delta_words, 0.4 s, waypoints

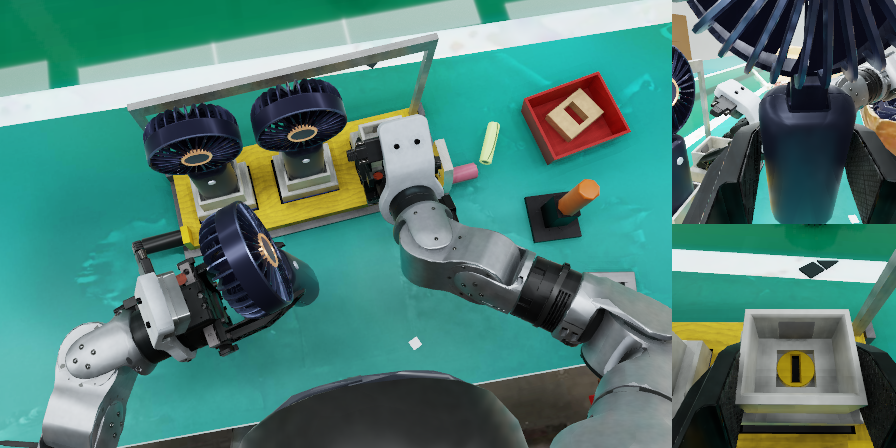R 53 670 270, -21 49 85, 97 0 25, 50. L -46 535 94, 90 -12 41, 41 -6 -91, 40. Camera 731, 0 97 25, 100 0 0

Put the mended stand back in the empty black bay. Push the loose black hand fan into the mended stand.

R right 1 down 11 near 1 tipaway 0 close 42 L right 0 tipaway 0 close 40
